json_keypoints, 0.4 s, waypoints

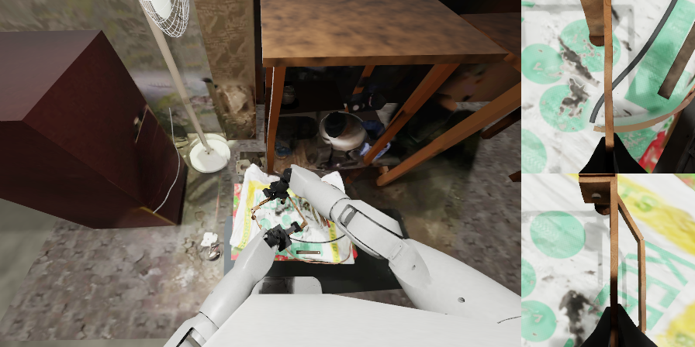R 550 6 141, -22 42 -88, 88 47 1, 4. L 351 -52 136, 21 -41 -89, -88 -47 1, 4. Base. Camera 161 62 1072, 51 1 -86, 0 -100 -1
{"right": {"points": [576.7, -44.6, 246.9, 540.1, -0.1, 141.0, 560.9, 11.1, 141.1]}, "left": {"points": [325.2, -2.3, 242.6, 340.2, -57.3, 136.4, 361.0, -46.3, 136.2]}, "base": [0.0, 0.0, 0.000]}

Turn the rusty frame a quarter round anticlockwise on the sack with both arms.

{"right": {"points": [575.6, -47.5, 235.2, 540.0, -2.8, 129.2, 557.6, 6.6, 129.2]}, "left": {"points": [325.5, -2.9, 233.4, 342.1, -57.0, 127.1, 359.7, -47.5, 126.9]}}
